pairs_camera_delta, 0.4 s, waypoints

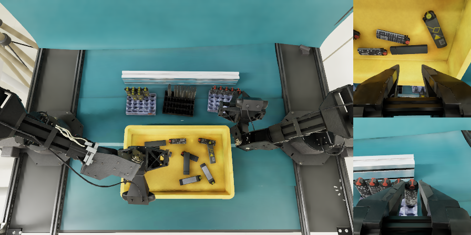R 229 -87 777, 9 -81 57, 100 9 -3, 19. L -90 116 710, 7 0 100, -100 -1 7, 31. Camera 806, 1 -29 -96

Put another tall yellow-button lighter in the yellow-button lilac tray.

R: rotation rx=+0.0 ry=+0.1 rz=+0.0 grip=-14 | L: position x=-6 y=+10 z=+1 rotation rx=+0.0 ry=-5.3 rz=-30.6 grip=+1
